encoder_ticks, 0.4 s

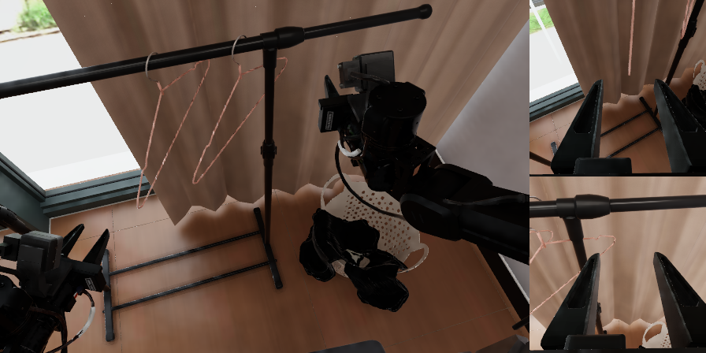R joints 27 97 -64 -27 -29 7, 447 -196 595, 99 -3 -15, -3 -100 1, 40. L joints -11 90 -13 -62 -8 7, 337 240 444, 89 -35 -30, -38 -92 -4, 39. Camera 75 3 1001, 49 -10 -87, -20 -98 0
2357,3157,1325,1744,1717,2131,40,1924,3072,1906,1338,1953,2132,39

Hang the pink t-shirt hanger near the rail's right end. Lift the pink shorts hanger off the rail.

2391,3275,1226,1740,1689,2142,39,1923,3179,1880,1286,1932,2142,39
